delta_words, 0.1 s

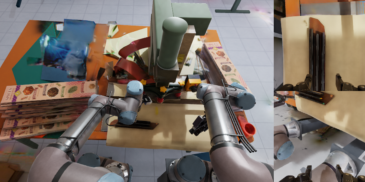R 308 848 290, -61 60 -52, 67 74 6, 51. L -3 939 426, 0 100 0, 10 0 100, 51. Camera 1043, 1 84 54, 100 -1 0

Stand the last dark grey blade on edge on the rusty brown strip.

R right 0 L right 1 up 3 away 1 tipaway 0 close 1
